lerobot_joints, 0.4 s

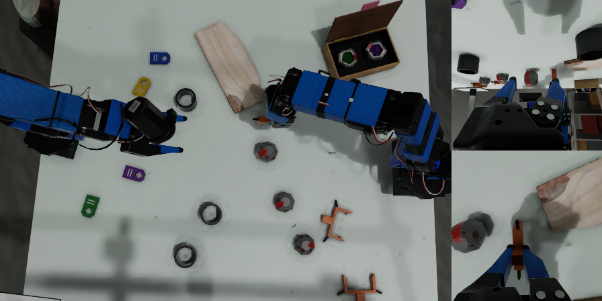R joints 19 41 -21 71 -62, 75 -69 47, -1 1 -100, 99 16 -1, 11. L joints -5 -40 74 6 93, -2 102 75, -4 -77 -64, 100 -4 -1, 47. Camera -118 1 722, 16 2 -99, 12 -99 0
{"right_j1.pos": 19.3, "right_j2.pos": 40.6, "right_j3.pos": -21.4, "right_j4.pos": 70.5, "right_j5.pos": -62.4, "right_grip.pos": 10, "left_j1.pos": -4.7, "left_j2.pos": -40.0, "left_j3.pos": 73.5, "left_j4.pos": 5.8, "left_j5.pos": 93.2, "left_grip.pos": 41}

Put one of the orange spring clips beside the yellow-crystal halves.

{"right_j1.pos": 18.9, "right_j2.pos": 42.2, "right_j3.pos": -23.2, "right_j4.pos": 71.7, "right_j5.pos": -62.5, "right_grip.pos": 0, "left_j1.pos": -4.7, "left_j2.pos": -40.0, "left_j3.pos": 73.5, "left_j4.pos": 5.8, "left_j5.pos": 93.2, "left_grip.pos": 42}
